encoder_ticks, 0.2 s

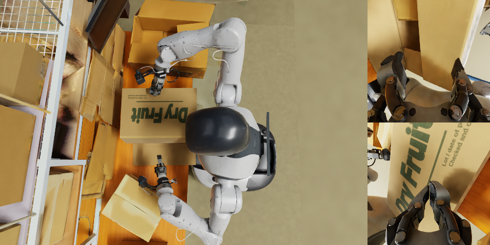R joints -84 60 72 -116 76 -38 39, 364 -243 324, 27 68 -68, 36 -73 -59, 0. L joints 77 -48 -90 -134 -13 47 -68, 320 101 259, 26 -79 -56, 4 -57 82, 80. Camera 192 98 1485, 1 -17 -99, -100 -5 0
1090,2726,2872,727,2911,1618,2494,0,2928,1497,1029,519,1901,2588,1278,80

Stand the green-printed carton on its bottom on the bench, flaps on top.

1091,2708,2878,725,2899,1631,2495,0,2929,1495,1029,519,1906,2588,1274,80
